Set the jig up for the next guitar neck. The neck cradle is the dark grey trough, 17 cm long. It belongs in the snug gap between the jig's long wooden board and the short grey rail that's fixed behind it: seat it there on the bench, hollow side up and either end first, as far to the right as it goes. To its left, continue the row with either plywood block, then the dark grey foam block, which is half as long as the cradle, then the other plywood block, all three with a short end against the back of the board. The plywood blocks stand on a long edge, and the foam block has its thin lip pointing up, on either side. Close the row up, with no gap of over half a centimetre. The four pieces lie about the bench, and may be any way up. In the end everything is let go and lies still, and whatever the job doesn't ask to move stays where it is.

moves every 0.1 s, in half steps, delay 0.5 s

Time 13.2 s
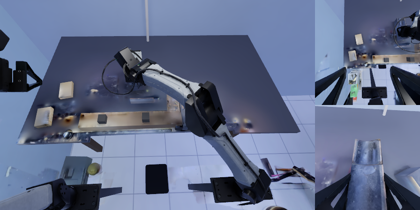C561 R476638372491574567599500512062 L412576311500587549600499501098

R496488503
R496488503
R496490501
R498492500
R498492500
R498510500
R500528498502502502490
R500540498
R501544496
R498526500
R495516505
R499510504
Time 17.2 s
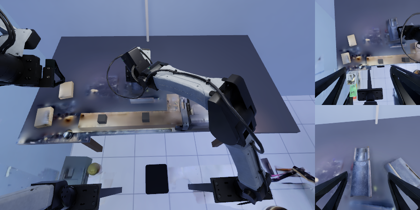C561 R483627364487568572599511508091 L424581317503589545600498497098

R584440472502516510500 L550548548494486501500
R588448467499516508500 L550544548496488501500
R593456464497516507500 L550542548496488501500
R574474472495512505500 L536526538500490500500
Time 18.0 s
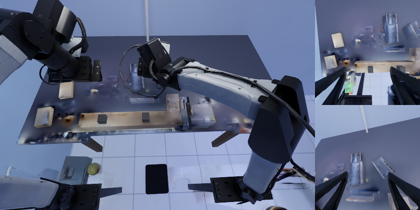C561 R499611357488564576598521498091 L443597331501593536600499502098

R580496459484510499500 L537534536496492503500
R585508452477508496500 L538534538496492503500
R598516445473510495500 L547540544496492503500
R581518452477508494500 L536536532496492503500
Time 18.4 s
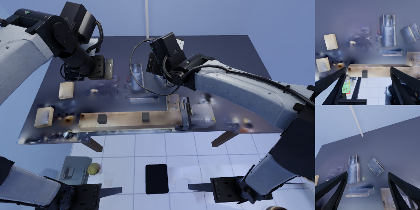C561 R509604354490564577597524492091 L451602337501594535600498504098

R570532452475506495500 L536540530494492503500
R562548452472504493500 L539540533496492503500
R568562451468504490500 L547546542496492503500
R559562456472502491500 L552560539493494503500
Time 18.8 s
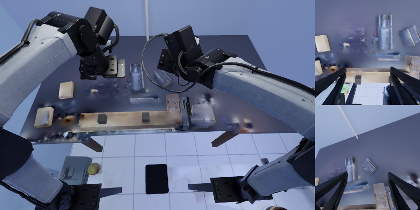C561 R521599350494567574595525484091 L459609344501595532600497506098

R542556464478500492500 L550564538493494503500
R527552469483498495500 L543558535493494505500
R520542474485498497500 L526542520493494505500
R516530479489498498500 L517536513495494505500
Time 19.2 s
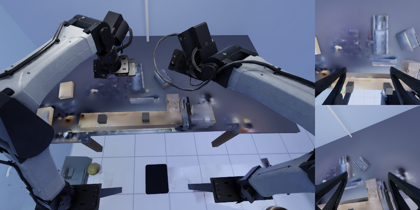C561 R529600347498571570595524479091 L466614349501595531600497507098

R515520481491498498500 L509534506495494505500
R515518481491498498500 L510534508495494505500
R513518481491498498500 L510536508495496505500
R513518481491498498500 L509536506495496507500
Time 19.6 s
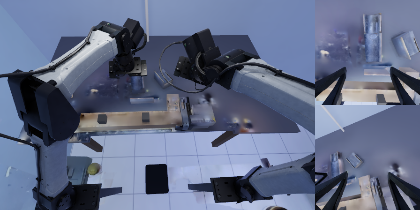C561 R534606345501576565595519476091 L475623356501596529600496508098

R515518483491498498500 L504526501495498507500
R515518483491498498500 L500524500495498507500
R515518483491498498500 L498524498495498507500
R515518483491498498500 L496528501495498507500
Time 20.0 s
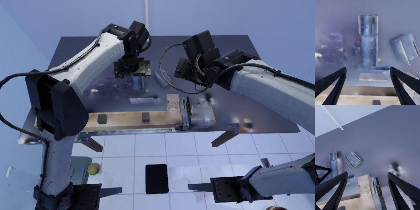C561 R534607344501577564595519476091 L478627359501596529599496510098

R515518483491498498500 L498532500495498507500
R513514483493498497500 L498530500497496507500
R511512484493498497500 L498522498497498505500
R511512484493498497500 L496518499497498505500
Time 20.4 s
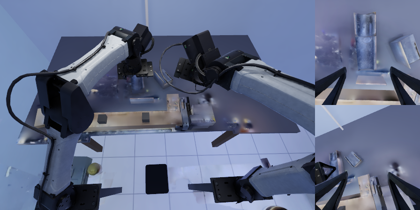C561 R534607344500577564595519476091 L480629360501596529599496510098

R511512484493498497500 L495518497497498507500
R511512484495498497500 L493518495495498507500
R511512484495498497500 L493518495495498507500
R510508486495498497500 L493518495495498507500
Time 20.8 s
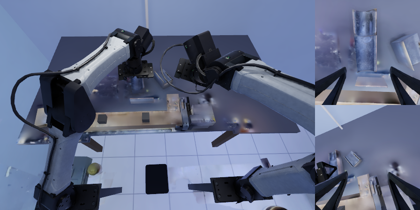C561 R534607344500577563595519476091 L480632360501596528599497510098

R506506491 L493518495495498507500
R507506493 L493516495497498507500
R506506491 L495514495497498505500
R506506491 L497508494
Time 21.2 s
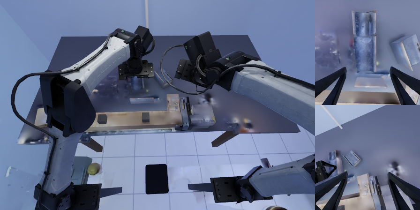C561 R535608343500578563595519476091 L481632361501596528599496510098

R507506493 L497508494
R507506493 L497508494
R507506493 L497508494
R506506491 L497506494
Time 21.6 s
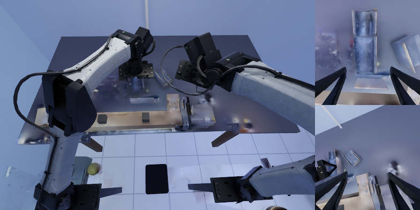C561 R535608343500578563595519476091 L480633361500596528599497510098

R506506491 L497508494
R507506493 L497508494
R507506493 L497508494
R507504493 L497508494
R505504493 L497508494
R505504493 L497508494
R505504493 L497506494
R505504493 L497506494
R505504493 L495506497
R505504493 L497506496
R503504495 L497506496
R504504497 L497504496
L497502496
L497502496
L497502496
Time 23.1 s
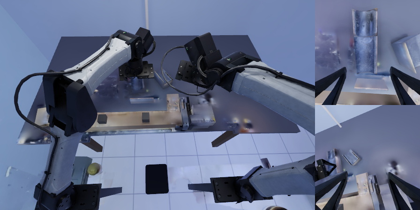C561 R535608343500578562596518477091 L480633361499596528599498511098

L497502496
L495514497
L495526497
L494540499498498500500
L495542505
L498542511
L498544513
L500542512
L501540514
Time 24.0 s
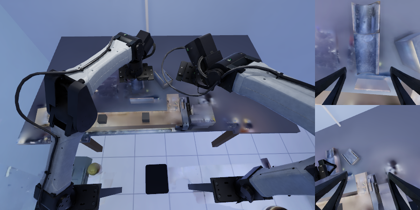C561 R536609342501579562596517477091 L480637359498597525599500511098

L500528510
L498516509
L497508505502498500460
L497504505500498500460
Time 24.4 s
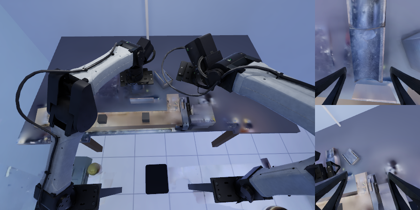C561 R536609342501579562596517477091 L480644359498597525599500511098

L494504503500498500460
L496504503500500500460
L498504502500500498460
L498504502500500500460
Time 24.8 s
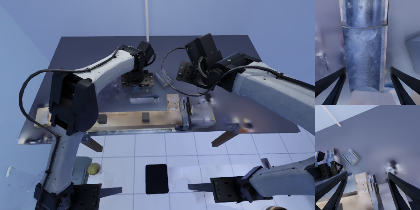C561 R536609342501579562596517477091 L480647360498597526599499511089

L496504503
L496504503
L494482503
L494458501
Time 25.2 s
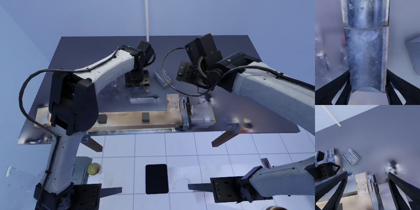C561 R536609342501579561596517477091 L480647360498596526599499511063

L486444499500510498490
L477432496502520498490
L466432494504528497490
L460422493505534495490
L453418490507542493490
L454416492511550492490
L452418493513556492490
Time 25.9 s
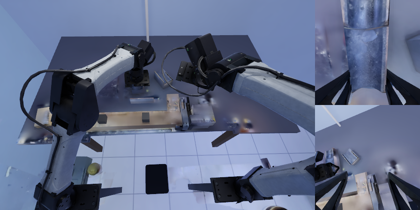C561 R536609342501579561596517477091 L479646359496597524600501510063

L454422494514560489490
L457426496516562489490
L456432494516564489490
L456436494516566489490
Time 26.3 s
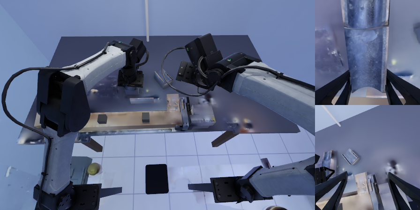C561 R536609342501579561596517477091 L471642355499598518600502493063

L456438494516566487490
L458440492516566487490
L457442490514566487490
L459446485514568487490
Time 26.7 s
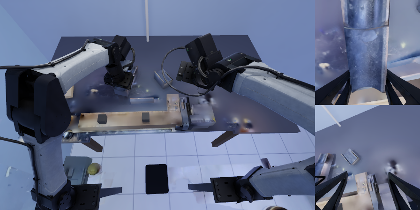C561 R536609342501579561596517477091 L461638351504599516595501468063

L458448483514568487490
L457454476512568488490
L456454474512568488490
L456458470512568488490
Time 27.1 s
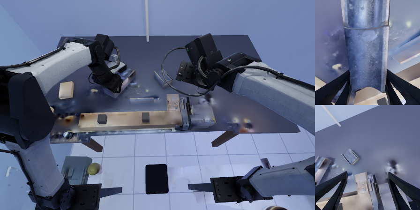C561 R536609342501579561596517477091 L452636347511599512583498444063

L455460468512568488490
L455464466510568486490
L455466466510568486490
L452474462510568486490
